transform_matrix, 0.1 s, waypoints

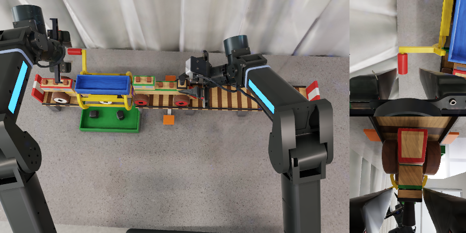R 496 -18 149, 5 87 -50, -100 4 -4, 45. L 589 322 177, 47 -4 -88, -88 4 -47, 39. Camera 150 3 845, 33 1 -94, -1 -100 -1
right matrix: 0.013 -0.999 0.052 0.496 -0.500 0.039 0.865 -0.018 -0.866 -0.037 -0.498 0.149; gripper: 0.045
left matrix: -0.054 -0.881 0.469 0.589 -0.998 0.040 -0.038 0.322 0.015 -0.471 -0.882 0.177; gripper: 0.039

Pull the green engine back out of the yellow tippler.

right matrix: -0.004 -0.999 0.044 0.493 -0.500 0.040 0.865 -0.017 -0.866 -0.019 -0.500 0.145; gripper: 0.046
left matrix: -0.047 -0.870 0.490 0.594 -0.999 0.036 -0.032 0.323 0.010 -0.491 -0.871 0.186; gripper: 0.040
